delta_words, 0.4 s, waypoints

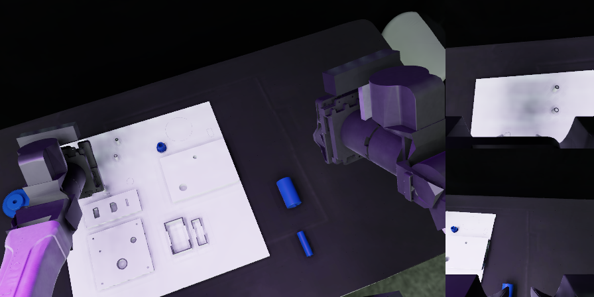R 165 531 270, -31 65 70, 92 0 40, 28. L -287 708 267, -18 68 71, 97 0 25, 42. Camera 761, -1 91 42, 100 1 0

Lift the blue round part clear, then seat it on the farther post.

R tipaway 0 L right 142 up 14 away 57 tipaway 3 cw 15 close 1
